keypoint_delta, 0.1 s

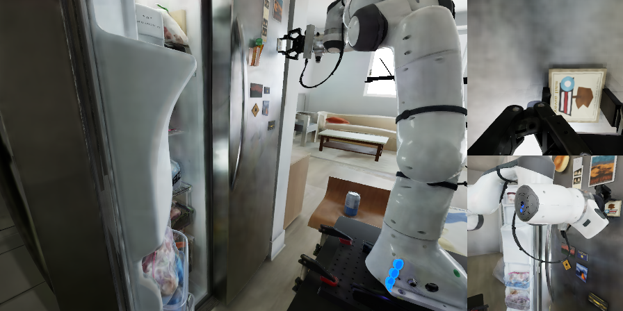R 230 -197 1238, -85 0 53, 0 -100 1, 55. Camera 1241, 1 30 95, 100 -3 0

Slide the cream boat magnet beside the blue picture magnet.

R503501496501483500501515500
